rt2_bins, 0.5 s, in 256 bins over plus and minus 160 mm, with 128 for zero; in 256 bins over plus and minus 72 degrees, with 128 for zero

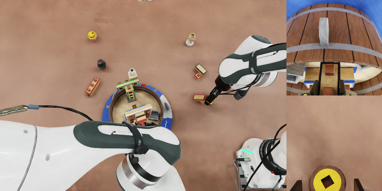R 256 -327 46, -33 20 -92, -66 64 38, 76. L 113 16 149, 66 26 -70, -35 94 2, 32. Camera 0 1 849, 32 1 -95, 1 -100 0

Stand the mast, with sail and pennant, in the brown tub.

0 128 129 126 128 128 128 36 135 130 124 128 128 128 255
